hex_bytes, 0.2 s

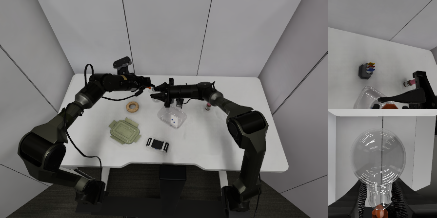R -44 667 534, -95 26 17, -16 6 -99, 26. L -78 607 536, 53 65 55, 83 -51 -21, 20. Camera 910, 0 83 56, 100 0 0

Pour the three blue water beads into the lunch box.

800800800800800800DEE7DD802838800800800ED8
